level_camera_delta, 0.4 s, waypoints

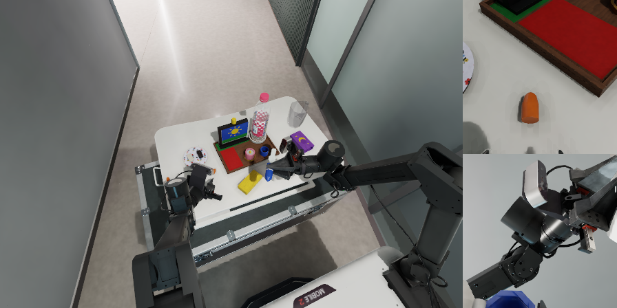R 122 557 323, -99 -2 -12, -2 100 1, 22. L -89 672 346, 31 50 81, 93 1 -36, 33. Camera 709, 0 83 56, 100 0 0

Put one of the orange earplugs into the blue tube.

R500500500500500500478 L515526538500500499501
